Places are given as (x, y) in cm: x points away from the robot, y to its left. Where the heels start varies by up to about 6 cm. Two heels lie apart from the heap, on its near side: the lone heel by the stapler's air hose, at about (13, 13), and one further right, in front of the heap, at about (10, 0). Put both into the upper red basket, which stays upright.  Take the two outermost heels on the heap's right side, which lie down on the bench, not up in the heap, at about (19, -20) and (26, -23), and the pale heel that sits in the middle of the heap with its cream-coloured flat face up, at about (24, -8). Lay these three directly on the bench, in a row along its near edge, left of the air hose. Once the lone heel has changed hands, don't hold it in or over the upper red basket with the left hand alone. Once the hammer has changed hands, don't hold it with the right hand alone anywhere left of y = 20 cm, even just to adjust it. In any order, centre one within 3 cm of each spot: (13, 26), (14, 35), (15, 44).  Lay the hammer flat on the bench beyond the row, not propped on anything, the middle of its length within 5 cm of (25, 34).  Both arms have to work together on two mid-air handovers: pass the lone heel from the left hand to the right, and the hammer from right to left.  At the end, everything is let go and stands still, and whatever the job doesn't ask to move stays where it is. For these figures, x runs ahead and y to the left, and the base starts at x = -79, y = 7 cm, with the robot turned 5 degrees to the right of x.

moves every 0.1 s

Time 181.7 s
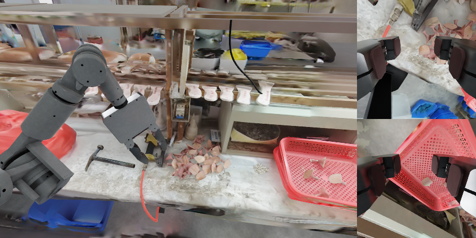C537 R698619344502593537415521451073e690588263 L479639380528595511581470550080e401590330 E500537

B493482495
B493482495
B494482495
B494481495
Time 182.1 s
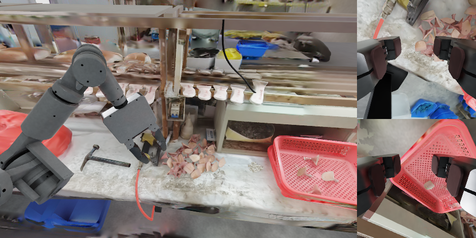C537 R694624339502593537416521451073e686592258 L474644375528595511581470550078e397594324 E500537

B493481495
B493481495
B493482495
B493482494
